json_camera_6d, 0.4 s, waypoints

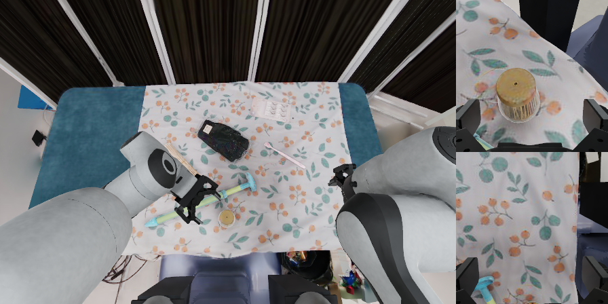R 274 127 564, -2 40 91, 1 92 -40, 85. L -59 186 716, 54 66 52, -61 74 -30, 85. Camera 859, 2 -36 -93
{"right": {"position": [0.274, 0.127, 0.564], "rotation": [1.000, -0.005, 0.026, 0.015, 0.915, -0.403], "gripper": 0.085}, "left": {"position": [-0.059, 0.186, 0.716], "rotation": [0.584, 0.156, -0.797, -0.607, 0.736, -0.301], "gripper": 0.085}}

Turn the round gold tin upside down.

{"right": {"position": [0.274, 0.127, 0.564], "rotation": [1.000, -0.005, 0.026, 0.015, 0.915, -0.403], "gripper": 0.085}, "left": {"position": [-0.029, 0.191, 0.750], "rotation": [0.454, 0.115, -0.884, -0.693, 0.668, -0.270], "gripper": 0.085}}
